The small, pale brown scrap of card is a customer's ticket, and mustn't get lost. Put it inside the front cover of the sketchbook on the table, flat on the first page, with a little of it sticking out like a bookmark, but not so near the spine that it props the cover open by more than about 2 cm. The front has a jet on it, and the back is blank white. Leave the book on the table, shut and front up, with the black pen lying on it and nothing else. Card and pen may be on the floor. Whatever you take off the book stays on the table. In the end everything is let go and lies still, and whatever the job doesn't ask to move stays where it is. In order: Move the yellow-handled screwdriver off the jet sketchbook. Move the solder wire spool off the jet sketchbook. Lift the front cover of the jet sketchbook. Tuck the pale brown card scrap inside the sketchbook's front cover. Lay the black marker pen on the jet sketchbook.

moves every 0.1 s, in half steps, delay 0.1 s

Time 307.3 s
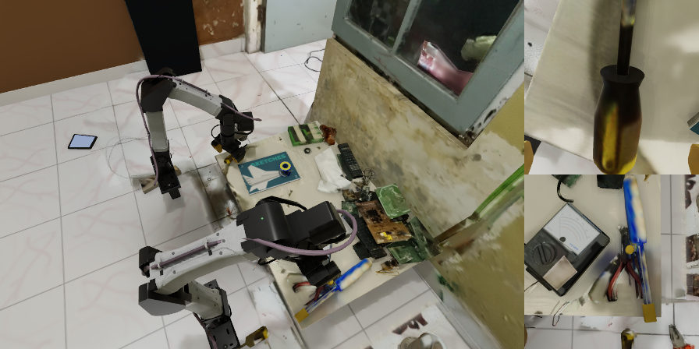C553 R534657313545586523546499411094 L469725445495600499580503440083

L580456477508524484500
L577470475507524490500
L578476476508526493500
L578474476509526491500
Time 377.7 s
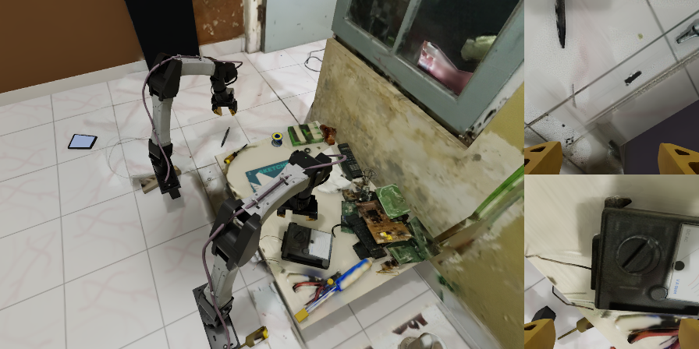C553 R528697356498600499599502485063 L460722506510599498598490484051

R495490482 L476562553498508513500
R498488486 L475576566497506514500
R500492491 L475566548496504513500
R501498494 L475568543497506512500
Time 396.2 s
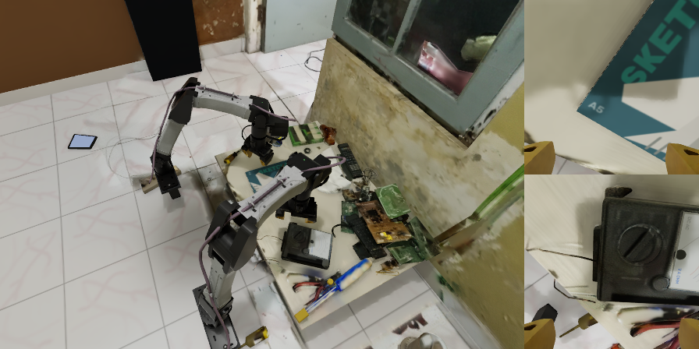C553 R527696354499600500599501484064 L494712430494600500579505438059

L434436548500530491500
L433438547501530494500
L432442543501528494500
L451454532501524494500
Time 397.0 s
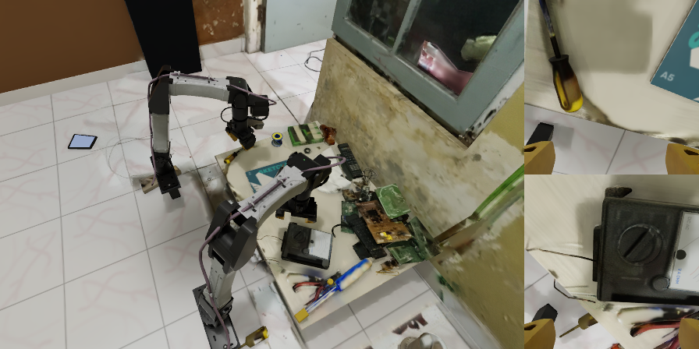C553 R527696354499600500599501484064 L480701440496600499566502425059

L466466519502514496500
L469472518502512496500
L470474516502510496500
L470472516502510496500
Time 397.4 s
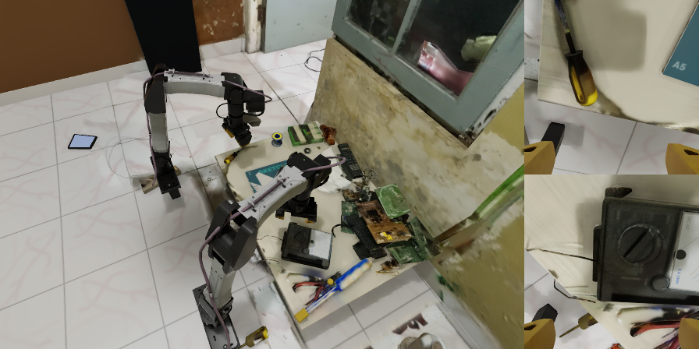C553 R527696354499600500599501484064 L477699442496600499562502422059

L471472515502508496500
L472474516502508496500
L477476511502506496500
L480480510502506496500
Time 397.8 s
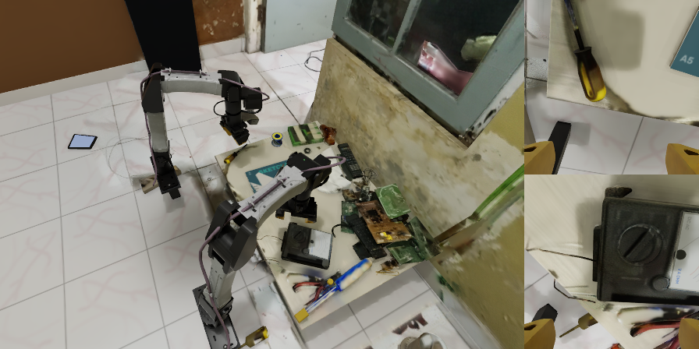C553 R527696354499600500599501484064 L475698443496600499560501420059

L483482507502504496500
L483482507
L485480508
L485480508
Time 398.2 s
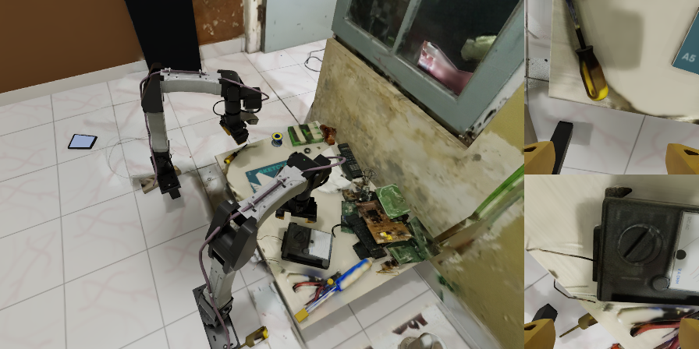C553 R527696354499600500599501484064 L475698443496600499559501420059

L488484507
L491492505
L495498502
hold
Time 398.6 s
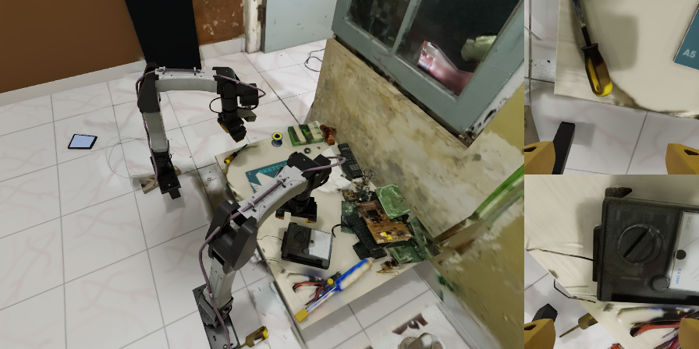C553 R527696354499600500599501484064 L473695444498600499559500419059

hold
hold
hold
hold
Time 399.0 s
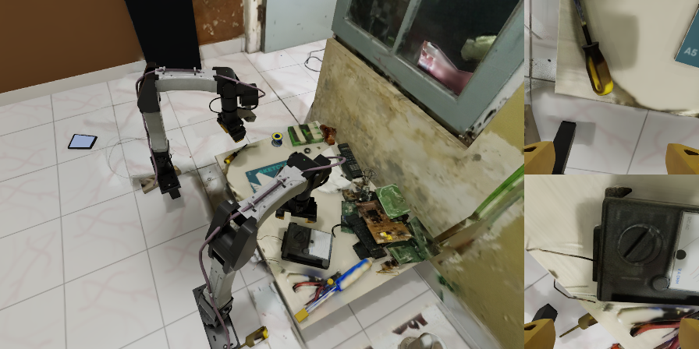C553 R527696354499600500599501484064 L473695444498600499559501419059

hold
hold
hold
hold
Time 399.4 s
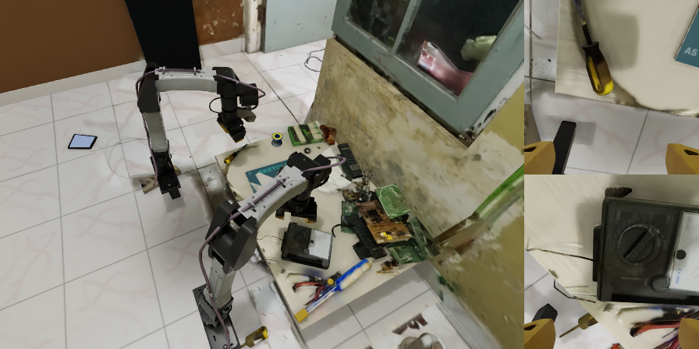C553 R527696354499600500599501484064 L473695444498600499559501419059

hold
hold
hold
hold
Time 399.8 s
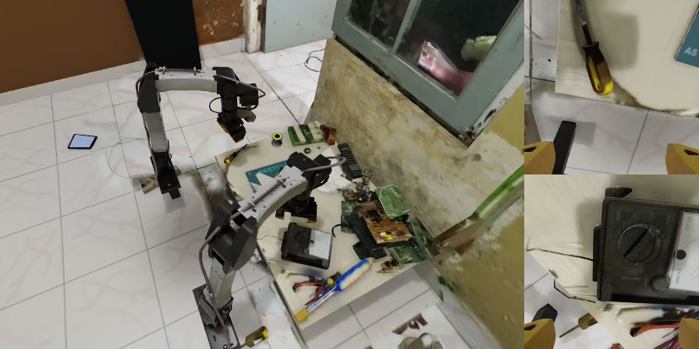C553 R527696354499600500599501484064 L473695444498600499559501419059

done
